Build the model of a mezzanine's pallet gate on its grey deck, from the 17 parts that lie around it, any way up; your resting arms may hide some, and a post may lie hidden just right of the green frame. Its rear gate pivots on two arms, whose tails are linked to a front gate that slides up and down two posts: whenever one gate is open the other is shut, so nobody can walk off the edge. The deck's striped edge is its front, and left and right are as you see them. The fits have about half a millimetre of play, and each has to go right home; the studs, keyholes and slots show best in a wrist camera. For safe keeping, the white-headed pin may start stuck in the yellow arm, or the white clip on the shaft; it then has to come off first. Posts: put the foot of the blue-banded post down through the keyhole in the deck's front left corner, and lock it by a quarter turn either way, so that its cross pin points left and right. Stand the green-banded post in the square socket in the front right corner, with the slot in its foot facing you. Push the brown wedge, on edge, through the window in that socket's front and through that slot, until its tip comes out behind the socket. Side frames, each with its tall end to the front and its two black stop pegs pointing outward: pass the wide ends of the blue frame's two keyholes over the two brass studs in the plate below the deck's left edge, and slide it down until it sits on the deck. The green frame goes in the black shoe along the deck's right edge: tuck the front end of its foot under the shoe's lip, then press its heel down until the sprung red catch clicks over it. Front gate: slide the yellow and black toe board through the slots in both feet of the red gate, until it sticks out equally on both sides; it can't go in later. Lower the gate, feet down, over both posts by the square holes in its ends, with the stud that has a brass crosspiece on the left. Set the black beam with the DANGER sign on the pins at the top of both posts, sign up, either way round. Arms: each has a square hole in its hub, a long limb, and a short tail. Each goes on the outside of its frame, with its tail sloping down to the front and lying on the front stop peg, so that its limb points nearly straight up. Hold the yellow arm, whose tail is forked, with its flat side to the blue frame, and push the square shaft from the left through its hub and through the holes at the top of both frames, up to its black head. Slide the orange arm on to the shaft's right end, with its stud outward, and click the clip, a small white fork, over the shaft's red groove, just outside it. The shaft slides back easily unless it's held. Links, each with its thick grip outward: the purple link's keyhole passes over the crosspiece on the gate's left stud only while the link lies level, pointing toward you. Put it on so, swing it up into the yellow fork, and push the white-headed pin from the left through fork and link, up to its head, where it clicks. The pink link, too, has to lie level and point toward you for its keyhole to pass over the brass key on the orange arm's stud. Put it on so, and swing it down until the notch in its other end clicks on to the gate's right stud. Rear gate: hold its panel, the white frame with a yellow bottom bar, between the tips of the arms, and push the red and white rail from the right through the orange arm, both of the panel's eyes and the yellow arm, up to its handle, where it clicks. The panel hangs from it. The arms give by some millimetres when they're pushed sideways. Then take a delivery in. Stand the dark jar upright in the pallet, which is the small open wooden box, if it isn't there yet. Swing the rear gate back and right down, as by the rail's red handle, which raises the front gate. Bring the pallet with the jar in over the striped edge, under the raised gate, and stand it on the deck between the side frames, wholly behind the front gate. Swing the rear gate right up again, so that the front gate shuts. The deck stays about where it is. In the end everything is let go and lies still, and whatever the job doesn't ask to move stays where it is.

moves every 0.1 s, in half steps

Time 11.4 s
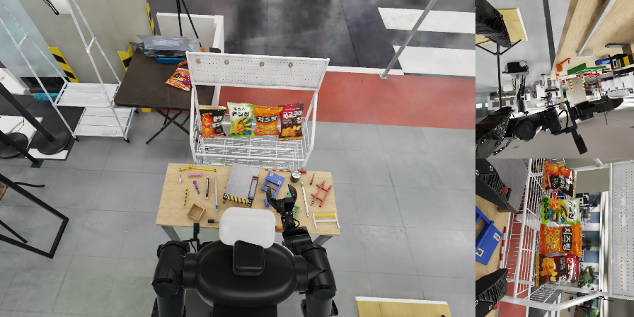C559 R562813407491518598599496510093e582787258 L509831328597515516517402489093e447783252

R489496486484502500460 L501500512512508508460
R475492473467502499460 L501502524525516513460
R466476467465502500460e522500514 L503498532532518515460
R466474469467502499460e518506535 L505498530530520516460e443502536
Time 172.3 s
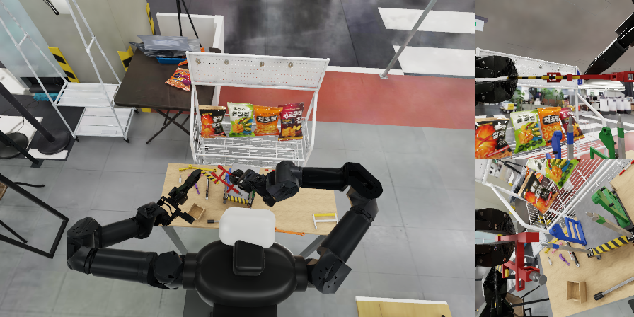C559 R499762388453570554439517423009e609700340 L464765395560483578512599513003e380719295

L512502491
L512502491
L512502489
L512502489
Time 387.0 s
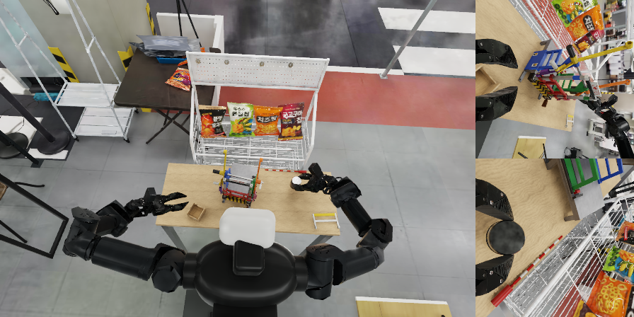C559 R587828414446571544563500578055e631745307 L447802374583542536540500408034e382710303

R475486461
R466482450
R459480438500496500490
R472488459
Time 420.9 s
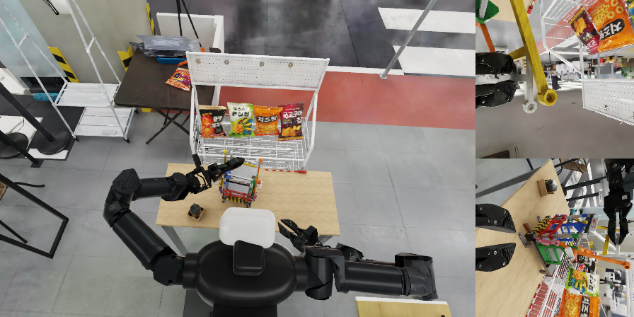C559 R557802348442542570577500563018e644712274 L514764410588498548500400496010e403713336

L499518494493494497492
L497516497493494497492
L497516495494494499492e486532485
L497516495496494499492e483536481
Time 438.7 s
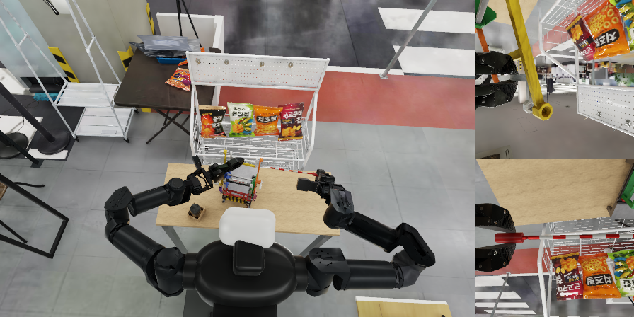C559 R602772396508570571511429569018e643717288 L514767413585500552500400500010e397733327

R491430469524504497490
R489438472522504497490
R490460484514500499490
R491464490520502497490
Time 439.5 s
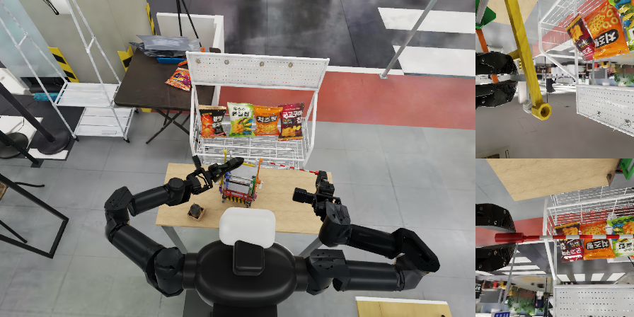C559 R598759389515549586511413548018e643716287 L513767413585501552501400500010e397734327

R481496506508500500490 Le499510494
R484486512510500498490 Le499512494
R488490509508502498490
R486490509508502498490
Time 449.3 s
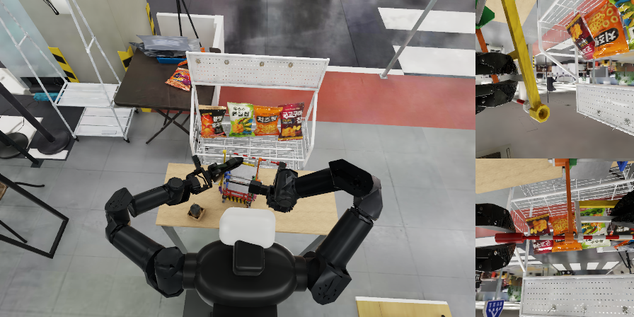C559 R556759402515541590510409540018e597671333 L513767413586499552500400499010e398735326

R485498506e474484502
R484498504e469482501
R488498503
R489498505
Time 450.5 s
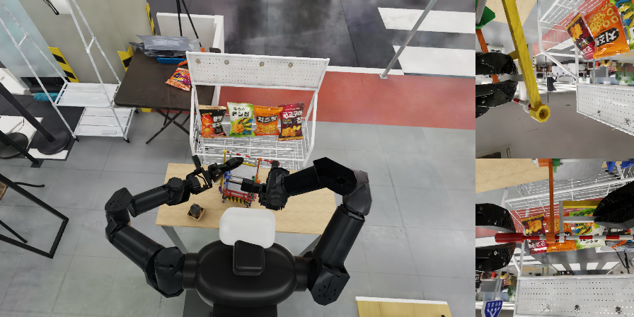C559 R549759403515541590510409540018e587667334 L513767413586499551500400499010e398735326

R485498506
R483498506
R484498504
R484498504
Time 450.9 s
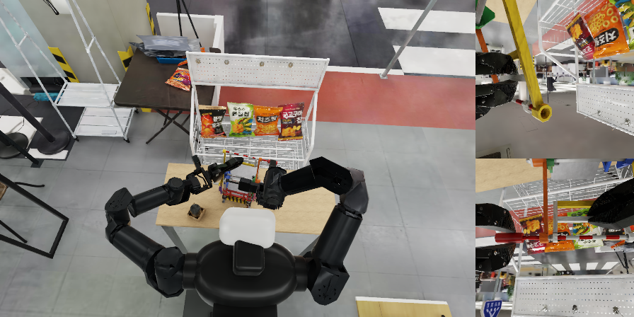C559 R546759404515541590510409540018e584667335 L513767413586499551500400499010e398735326

R485498506
R485498506
R484498504
R482498504
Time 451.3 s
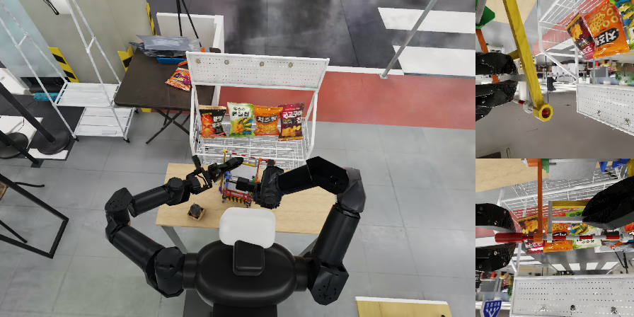C559 R544759405515541590510409540018e582667336 L513767413586499551500400499010e398735326

R483498506e496512511
R485498506e496512511
R484498504
R486498503
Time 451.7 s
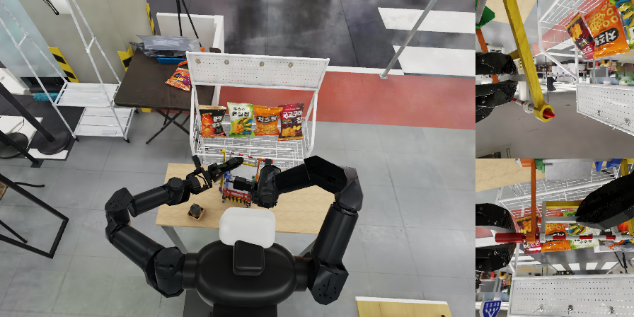C559 R541759405515541590510409540018e581668337 L513767413586499551499400499010e398735326

R485498506
R485498506
R485498506
R490498502e500510508
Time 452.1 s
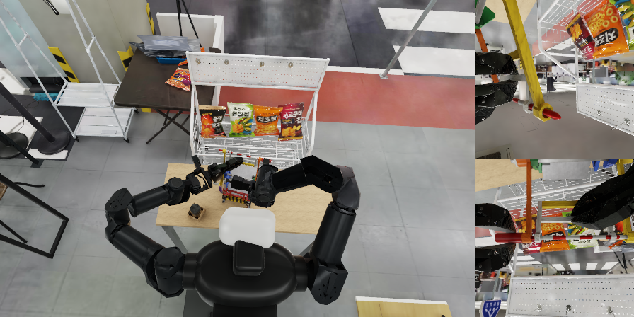C559 R539759406516541590510409540018e578669338 L513767413586499552500400499010e398735326

R492498502e504510507
R500500500500500500490
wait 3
R502500500
R504500499
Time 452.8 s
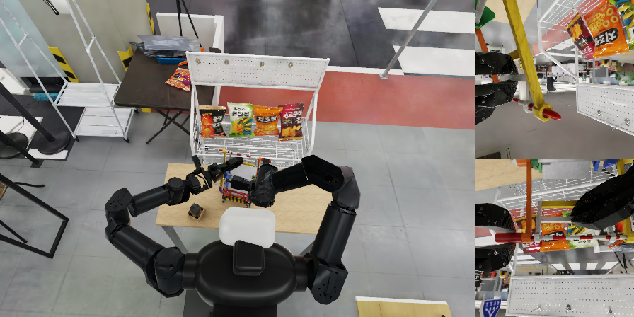C559 R539759406516541590510409540018e579670338 L513767413586499552500400499010e398735326

hold
hold
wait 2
L500500500500500498516
L500500500500500498516
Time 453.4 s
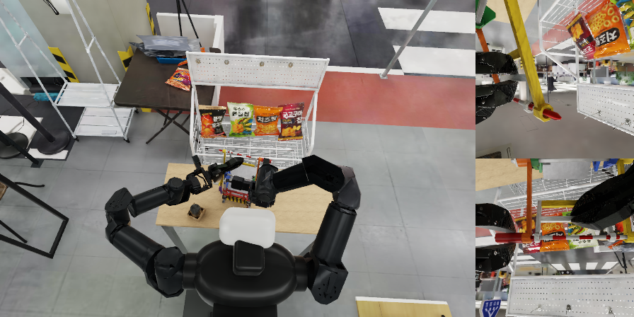C559 R540759406516541590510409540018e579670338 L513767413586499551499400500015e398735326

L498500500500500500513
L497498503500500500506
L497500505
L495500507
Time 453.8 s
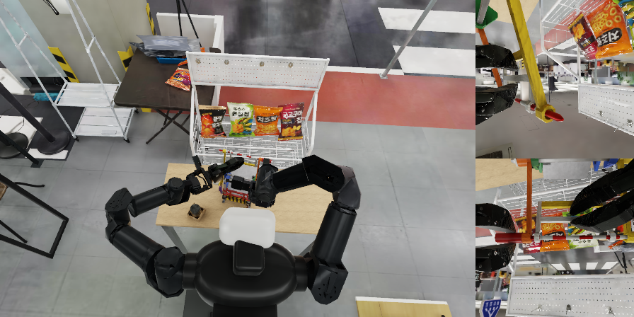C559 R540759406516541590510409540018e579670338 L513767412586499550499400500024e398735326

L495498505
L497498505
L497498505
L497498505
L485498497
L473498490
L452500478
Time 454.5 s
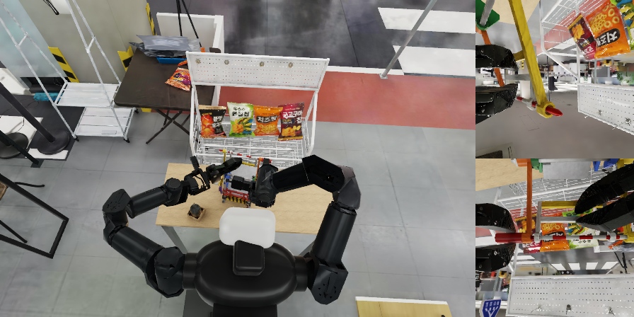C559 R540759406516541590510409540018e579670338 L511767411586499550499400500024e396734325

L440500469
L455502484
R501502504498500500490 L455506490504498509500
R502504510 L441506485508500519500
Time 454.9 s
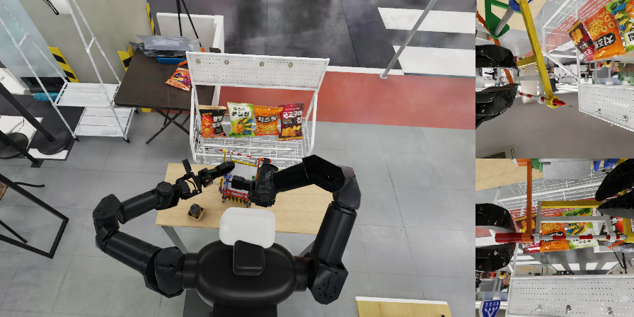C559 R540759406515541590509409540018e580670338 L503768406587500550501400499024e391731318

R503504512496500501490 L423508487509500523500
R502504508 L454500494505500511500
R503506512495500503490e518514506 L457506491505500513500
R504510519493500504490e523520509 L444514480507502521500
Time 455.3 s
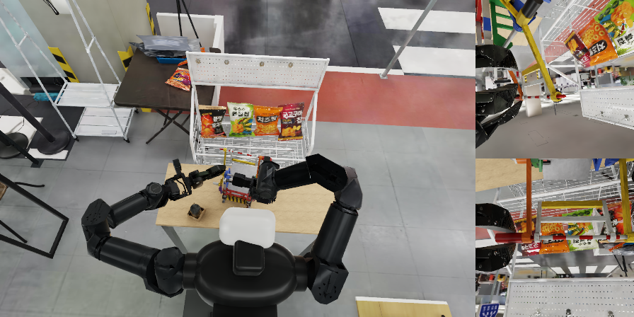C559 R541760409515544588510410543018e582671339 L490770402587511549516401493024e386726310

R505512523492502502490 L429516485509498523500
R503512524492502502490 L434516482510500524500
R503514524491500504490e517520511 L437520475510502526500
R503512520493500504490e521524510 L441514483509500523500
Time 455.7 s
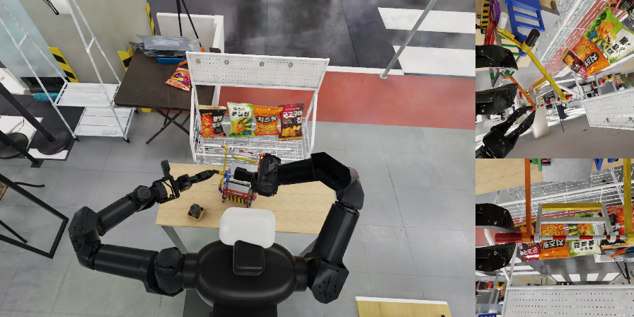C559 R542762414515550586511413548018e585674340 L477774397584523549533407487024e382721301

R505516521493500504490 L443520482509500523500
R501518524491500504490 L441524476510502526500
R504516518492502502490 L450520481509502521500
R502516518492500502490 L455520482509502523500
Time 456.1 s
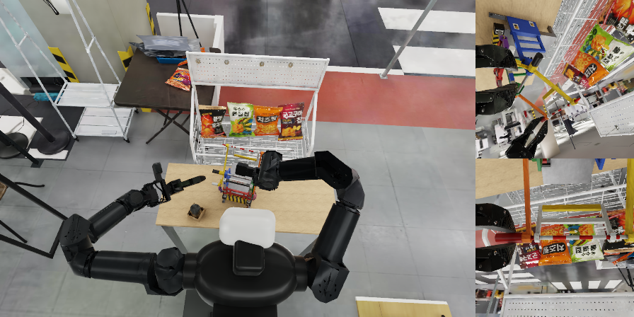C559 R543765418514554583513416552018e587677341 L468779393581532549546413481024e380718295

R501522524490500502490 L451528474510502526500
R504518518493502504490e510522510 L459522481509500521500
R504520516493500504490e510524510 L461526480509500521500
R503526520489500505490 L457536473511502528500
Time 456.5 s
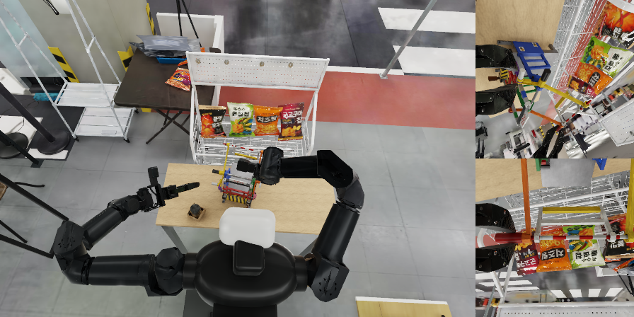C559 R544769422513559580514419557018e588680343 L460784388576542550560424474024e379715288

R501518514492500502490 L465528481507500521500
R501520514494500501490 L471528480509502521500
R502528518490500502490 L465542471513502528500
R503522512492500502490 L474532477506500519500
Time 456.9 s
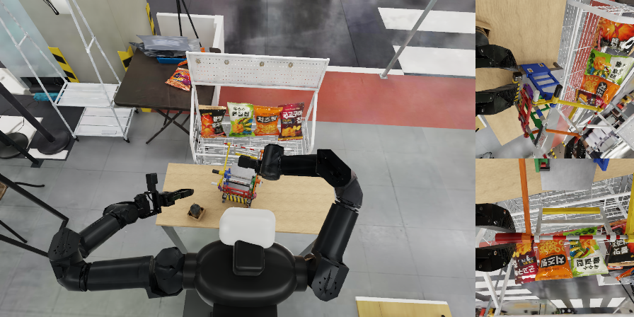C559 R545774426512564576515423562018e588682344 L453792383567552552573439468024e378713282

R501522512492500502490 L482534475506502519500
R499530515491500504490e502524510 L475544473511502528500
R500522510495500503490e504522509 L482534475506500519500
R500524508493500504490 L488536474506502519500
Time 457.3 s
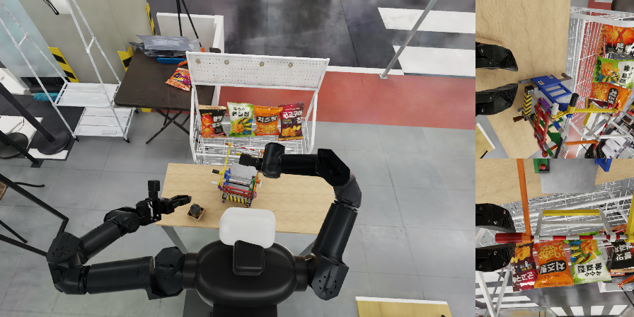C559 R546778428511568572516427566018e588685345 L449801377558560555581455463024e378712279

R498530511488500503490 L483550471511502528500
R500524508492502502490 L492538473506502517500e501508485
R499524506494500501490 L496538474506502517500e500512492
R500532508491500504490 L491548477513502528500
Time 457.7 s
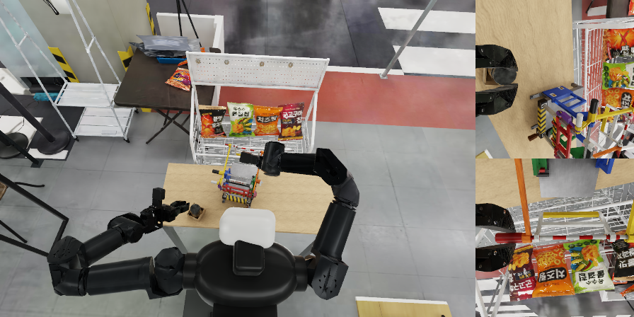C559 R546782430510572569517431570018e588687346 L446809373549565557586469460024e379713277

R499526506492500502490 L501538475508502519500
R499526504494500501490 L507544470506502517500
R497530505492500502490e502526508 L504554472510502524500
R499528504492500502490e504524507 L511548469504504518500
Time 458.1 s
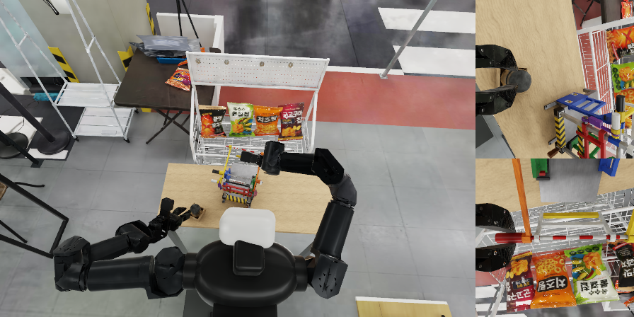C559 R546788432510576565518435574018e587690348 L446819367538569562590489457024e378715280

R496526501493500504490 L514550482503504514500
R496526501491500504490 L518560496505502513500
R498528500491500504490 L521566493503502512500
R496532501490500502490 L511538493501500506500
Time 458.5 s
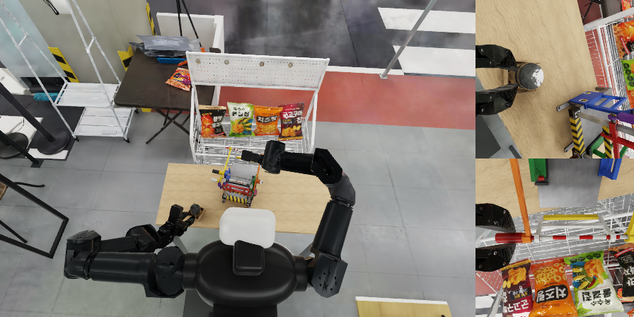C559 R547793432508579560520439577018e587693349 L449830365532571563589499455024e379722289

R496540499490500502490 L503512497
R495542497489500505490e498528509 L497500503
R497544495489500505490 L497500503
R494542491489500505490 L497498503
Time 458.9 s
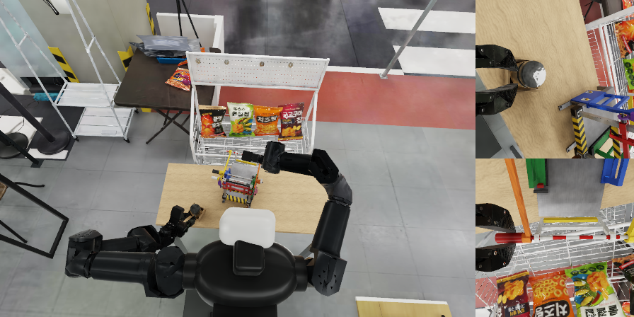C559 R547801432506584554521446582018e586698350 L450832364532571563589499455024e380723290

R494538491488500503490 L497498503
R494524493492500502490 L498500502
R492520494494500501490 L498500502
R492520494494498501490 L498498502
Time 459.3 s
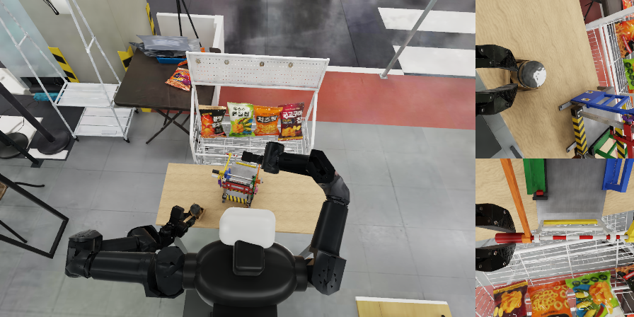C559 R546807430505587548522452585018e585700351 L450832364532571563589499455024e380723290

R494520493495498503490e505522503 L497498505
R494518493e507522503 L497498505
R494514493497500503490 L499498504
R492512494494500501490 L499498504
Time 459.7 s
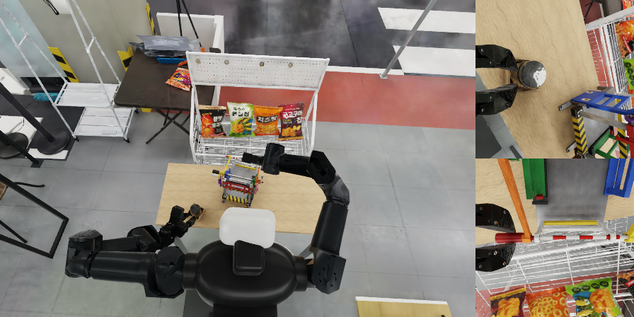C559 R546810429504589546522454586018e586703351 L450832364532571563589499455024e380723290

R493512495 L498498502
R492514494496500501490 L497498503
R495510495 L497498505
R493504497e504510501 L497498505
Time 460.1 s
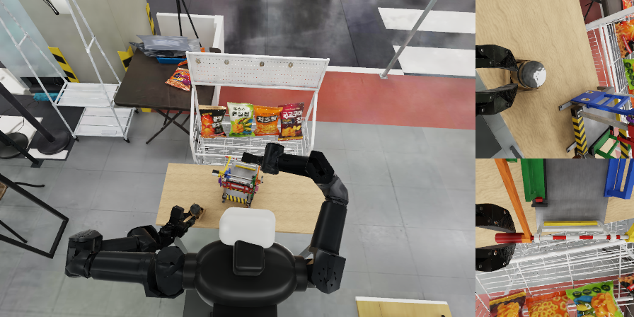C559 R546811429504590544522456587018e585704352 L450832364532571563589499455024e380722290

R493504497 L499498504
R495504497 L499498504
R495504497 L498498502
R495504497 L499498504
R496504499 L499498504
R496504499 L497498505
R495504497 L497498505
R495502497 L499498504
R495502497 L499498504
R495502497 L498498502
R495504497 L498498502
R495504497 L499498504
R496502499 L499498504
R496502499 L497498505
R495502497 L497498505
R495502497 L499498504
R496502499 L499498504
R496502499 L499498504
R495502497 L499498504
R495502497 L498498502
R496502499
R496502499
R495502497
